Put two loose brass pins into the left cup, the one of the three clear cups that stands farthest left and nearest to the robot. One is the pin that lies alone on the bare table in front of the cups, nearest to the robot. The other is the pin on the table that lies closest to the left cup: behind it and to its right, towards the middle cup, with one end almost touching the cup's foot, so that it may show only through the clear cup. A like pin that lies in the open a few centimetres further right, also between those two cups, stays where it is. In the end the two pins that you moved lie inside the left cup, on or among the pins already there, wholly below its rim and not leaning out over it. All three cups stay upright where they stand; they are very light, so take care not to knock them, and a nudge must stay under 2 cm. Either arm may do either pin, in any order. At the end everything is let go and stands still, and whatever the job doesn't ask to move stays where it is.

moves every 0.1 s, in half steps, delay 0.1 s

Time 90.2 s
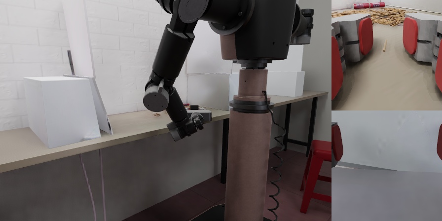C510 R597486615480595523561531427106e603439567 L539558565507508599600502493028e495511436

L500502500500500500508
hold
hold
hold
hold
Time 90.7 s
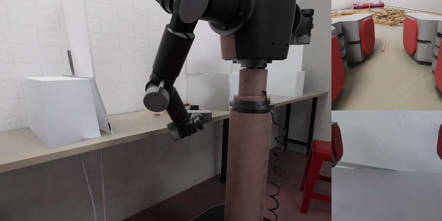C510 R597486615480595523561531427106e603439567 L539558565507507599600502493036e495511436

L500500500500500500506
hold
hold
hold
hold
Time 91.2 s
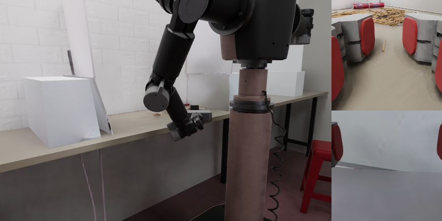C510 R597486615480595523561531427106e603439567 L539558565507508599600502493037e495511436

hold
L501500498500500500474
L500500500500500500475
L500500500
L500498500500500500507
hold
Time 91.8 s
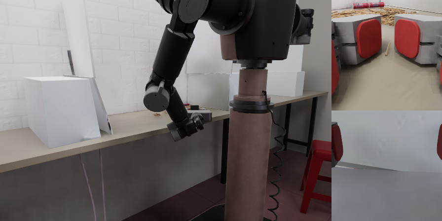C510 R597486615480595523561531427106e603439567 L539559565507508599600502493009e495511436

hold
L500500500500500500507
hold
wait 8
L500496500
L500492500
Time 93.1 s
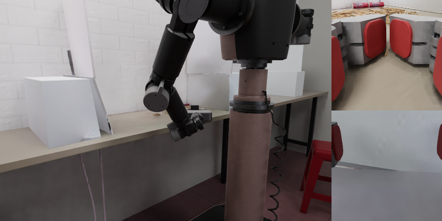C510 R597486615480595523561531427106e603439567 L540559564507508599600502493008e495511436

L500488500
L500486500
L499482502
L500480500
L500486500
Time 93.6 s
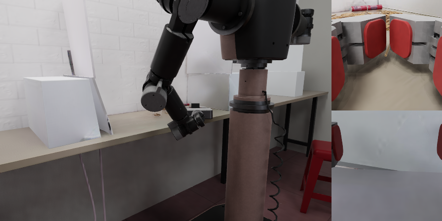C510 R597486615480595523561531427106e603439567 L540556564507508599600502493008e493510435

L499496502
hold
hold
L490494497
L480486496
L480490496
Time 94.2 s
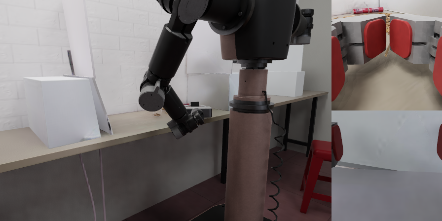C510 R597486615480595523561531427106e603439567 L538554564507508599600502493008e490510435

L483490496
L478486495500498500500
L474484494
L478488495
L477488497500496500500
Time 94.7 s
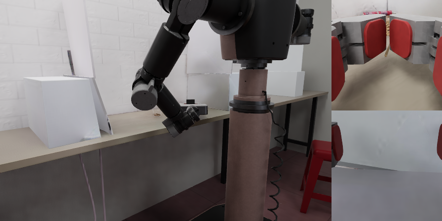C510 R597486615480595523561531427106e603439567 L533551562506509599600501494008e484509433

L475486495
L475486495500496500500
L475486495
L477486494500496500500
L474486494
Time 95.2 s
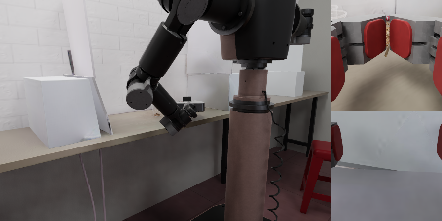C510 R597486615480595523561531427106e603439567 L527547561503508600600502497008e480508430

L475486495498496499500
L475486495500496500500
L475486495500496500500
L475486495
L483490496500496500500
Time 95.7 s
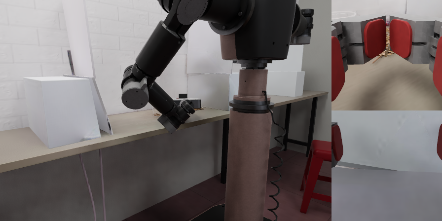C510 R597486615480595523561531427106e603439567 L521543560500509600600502500008e476507428

L483490496
L478488495500496500500
L474490494
L475488495500496500500e483490499
L474488494
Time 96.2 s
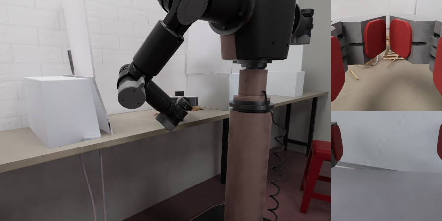C510 R597486615480595523561531427106e603439567 L515540559496509600600502504008e473506425

L483490496
L481496495500498500500
L475498495500496500500
L473498496500496500500
L474496494500496500500
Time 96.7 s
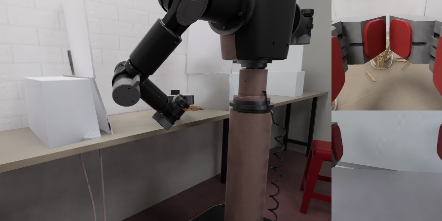C510 R597486615480595523561531427106e603439567 L509539557494509599600502506008e470504424

L472496493
L481498495500498500500
L480498496500496500500
L475500495
L471500494500496500500
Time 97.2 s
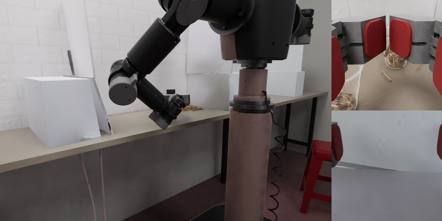C510 R597486615480595523561531427106e603439567 L503538556491509599600502509008e468503422

L471502494
L477502494500496500500
L483500496
L485500496
L483502496
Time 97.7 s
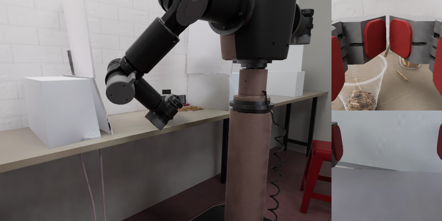C510 R597486615480595523561531427106e603439567 L497539555488509599599502512008e466503420

L483502496500498500500
L484502497
L487502497
L487500497500498500500
L488500498
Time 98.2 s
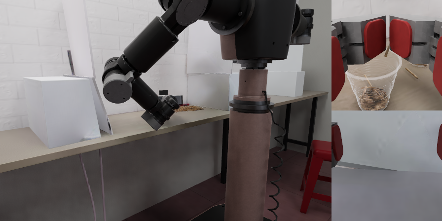C510 R597486615480595523561531427106e603439567 L493539554487509599599502513008e464502419

L491504498
L491504498
L493504499
L493504499
L494504498
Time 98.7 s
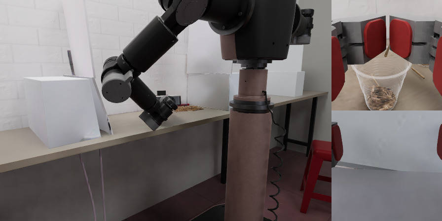C510 R597486615480595523561531427106e603439567 L490540554486509599599501514008e464501418

L494502498
L496502499
L496504499
L496504499
hold
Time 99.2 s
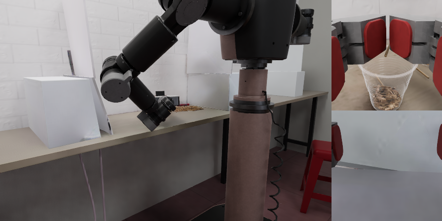C510 R597486615480595523561531427106e603439567 L488540553486509599599501514008e463501418

L497502500
L498504499
L498504499
L500504500
L500506500
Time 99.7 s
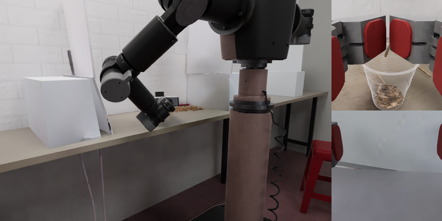C510 R597486615480595523561531427106e603439567 L488541553486509599599501514008e463501418

L500506500
L497504500
hold
hold
hold
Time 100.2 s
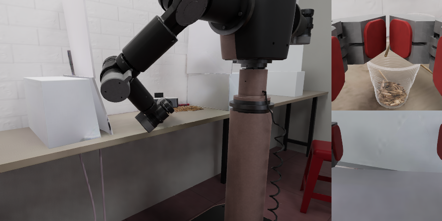C510 R597486615480595523561531427106e603439567 L487542553486509599599502514008e463501418

hold
hold
L500500500500498500519
L500500500500498500519
L503500500500500500505
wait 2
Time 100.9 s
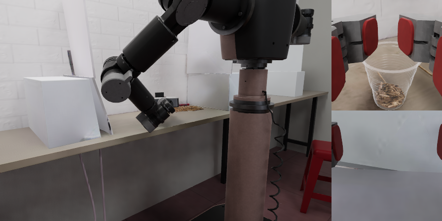C510 R597486615480595523561531427106e603439567 L488541553485508599599502514022e464501418

L500500500500500500505
hold
hold
hold
L500500500500500500505
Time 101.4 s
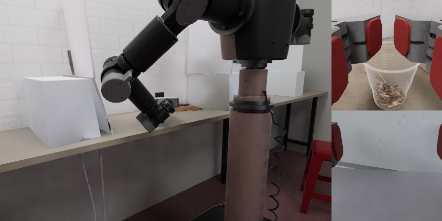C510 R597486615480595523561531427106e603439567 L488541553485508599599502514027e464501418

hold
hold
L497500500500500500507
hold
hold
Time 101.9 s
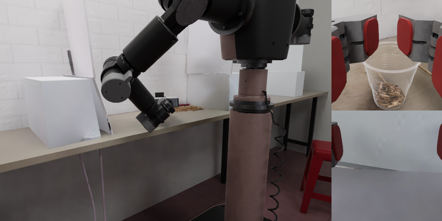C510 R597486615480595523561531427106e603439567 L488541553485508599599502514022e464501418

L500500500500500500505
hold
hold
hold
L500500500500500500505
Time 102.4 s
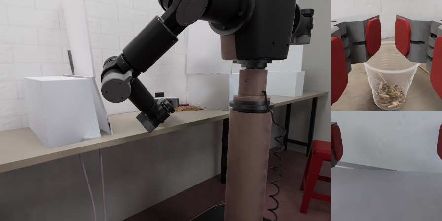C510 R597486615480595523561531427106e603439567 L488541553485508599599502514024e464501418

hold
hold
L500500500500500500507
hold
hold
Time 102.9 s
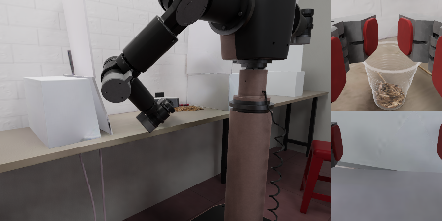C510 R597486615480595523561531427106e603439567 L488541553485508599599502514020e464501418

hold
hold
hold
hold
L500500500500500500506
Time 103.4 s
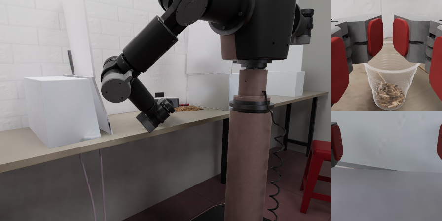C510 R597486615480595523561531427106e603439567 L488541553485508599599502514023e464501418

hold
hold
L500500500500500500506
hold
hold
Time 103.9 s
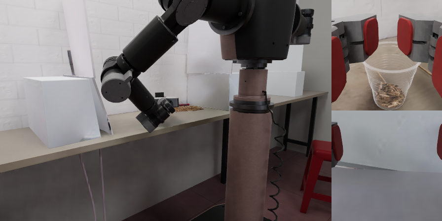C510 R597486615480595523561531427106e603439567 L488541553485508599599502514023e464501418

hold
L500500500500500500505
hold
hold
L500500500500500500506
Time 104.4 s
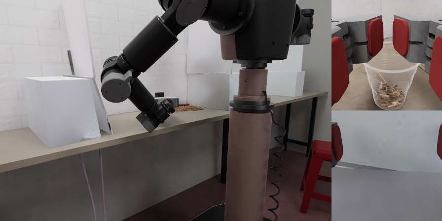C510 R597486615480595523561531427106e603439567 L488541553485508599599502514023e464501418

hold
hold
hold
L500500500500500500506
hold
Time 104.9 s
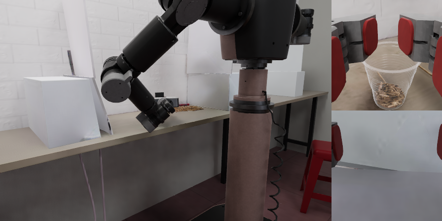C510 R597486615480595523561531427106e603439567 L488541553485508599599502514026e464501418

hold
L500500500500500500506
hold
hold
hold
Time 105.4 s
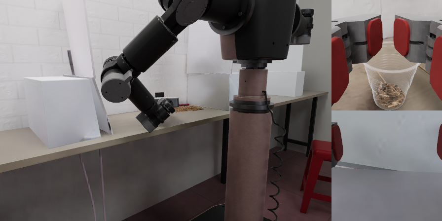C510 R597486615480595523561531427106e603439567 L488541553485508599599502514022e464501418

L500500500500500500505
hold
hold
L500500500500500500507
hold
